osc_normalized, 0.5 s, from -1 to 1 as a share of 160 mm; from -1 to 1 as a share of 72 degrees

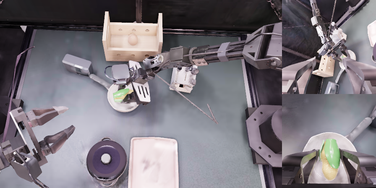R 119 45 33, -18 62 -76, 96 28 0, 42. L -41 159 230, 58 -78 -21, -53 -17 -83, 53. Camera -248 -18 823, 43 0 -90, 3 -100 2

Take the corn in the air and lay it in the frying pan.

[0.001, 0.009, 0.028, 0.001, 0.000, 0.001, -1.00, 0.000, 0.000, 0.000, 0.000, 0.000, 0.000, -1.00]
